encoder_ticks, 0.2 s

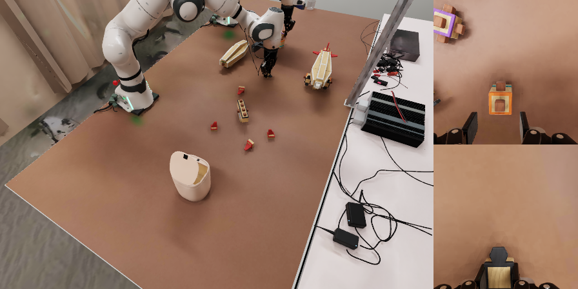R joints 41 52 7 -79 -9 131 -117, 508 4 16, 0 0 -100, 21 98 0, 31. L joints -22 9 0 -139 0 148 -87, 459 349 95, 0 -1 -100, 92 -40 0, 50. Camera 861 -1146 848, -33 52 -78, 87 50 -3
2517,2641,2127,1152,1950,3540,720,31,1802,2147,2043,466,2049,3727,1054,50

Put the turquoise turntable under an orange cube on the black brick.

2516,2644,2129,1158,1952,3538,719,0,1805,2170,2045,458,2051,3763,1056,49
